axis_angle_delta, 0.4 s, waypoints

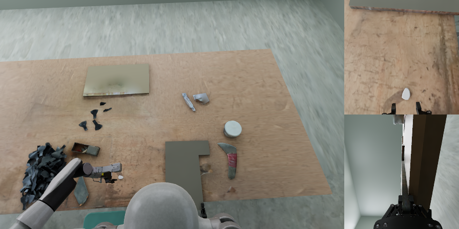R 97 -211 7, 100 -3 -1, -1 -1 -100, 14. L 294 298 68, 3 -37 -93, -100 -7 -1, 44. Camera 80 -37 1216, 46 -3 -89, -7 -100 0

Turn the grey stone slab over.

right position: -0.3 0.4 0.0; rotation: -0.08 -0.55 0.83 1.0; gripper: 5.4
left position: 0.0 0.0 0.0; gripper: 4.5
